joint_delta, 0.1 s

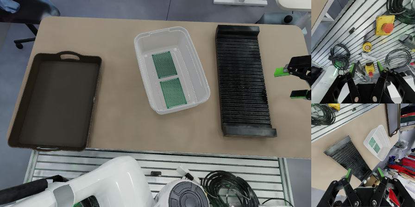R joints 53 -61 -46 -150 -20 126 -125, 403 -326 259, 26 49 -83, 40 73 55, 83. L joints -23 -10 -56 -140 -20 124 -35, 52 -20 56, -18 10 -98, -46 -89 0, 77. Camera 154 4 741, 34 1 -94, 6 -100 0

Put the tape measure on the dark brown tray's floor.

L517573474495556559457501
